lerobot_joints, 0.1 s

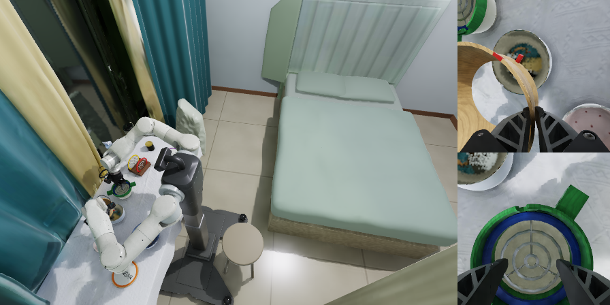R joints 14 -71 -41 -74 80 43 30, 494 -70 98, 6 17 -98, 93 -38 -1, 53. L joints 7 -29 -1 -107 5 7 -67, 448 182 166, 24 -19 -95, -74 59 -31, 3. Camera -374 658 1519, 10 -62 -78, -99 -16 0
{"right_j1.pos": 13.8, "right_j2.pos": -70.7, "right_j3.pos": -41.2, "right_j4.pos": -73.5, "right_j5.pos": 79.5, "right_j6.pos": 42.6, "right_j7.pos": 29.8, "right_grip.pos": 64, "left_j1.pos": 6.5, "left_j2.pos": -28.6, "left_j3.pos": -1.0, "left_j4.pos": -106.9, "left_j5.pos": 5.1, "left_j6.pos": 7.2, "left_j7.pos": -67.4, "left_grip.pos": 4}

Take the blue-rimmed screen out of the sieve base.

{"right_j1.pos": 12.9, "right_j2.pos": -71.1, "right_j3.pos": -41.5, "right_j4.pos": -73.0, "right_j5.pos": 79.0, "right_j6.pos": 41.8, "right_j7.pos": 29.7, "right_grip.pos": 64, "left_j1.pos": 6.5, "left_j2.pos": -28.6, "left_j3.pos": -1.0, "left_j4.pos": -106.9, "left_j5.pos": 5.1, "left_j6.pos": 7.2, "left_j7.pos": -67.4, "left_grip.pos": 0}
